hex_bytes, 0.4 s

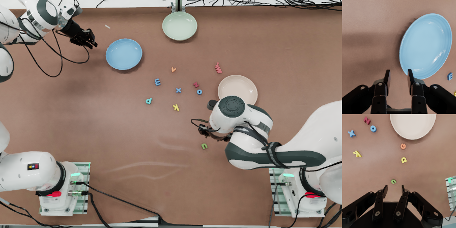R 161 916 211, 1 100 0, 95 -1 -31, 48. L -418 930 696, 44 90 -2, 90 -44 0, 31. Camera 1044, -2 94 33, 100 2 0

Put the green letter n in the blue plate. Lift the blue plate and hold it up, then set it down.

76C7AD96A8168068168228137E88E780D800807A58
